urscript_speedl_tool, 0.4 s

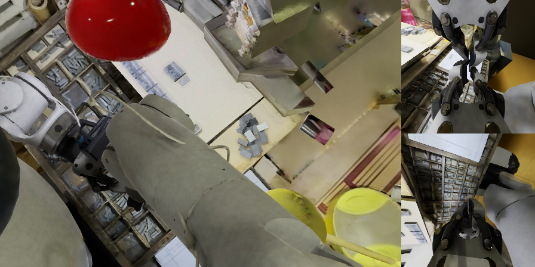R -84 823 51, -8 98 -18, -52 -20 -83, 2. L -104 837 60, 83 15 -55, -52 -19 -83, 1. Camera 952, 0 98 18, 100 0 0

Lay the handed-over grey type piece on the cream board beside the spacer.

speedl(in_tool([0.000, 0.000, 0.000, 0.01, 0.01, 0.00]), a=5) # right
rq_move(255) # right
speedl(in_tool([0.000, 0.000, 0.000, 0.00, 0.00, 0.00]), a=5) # left
rq_move(229) # left
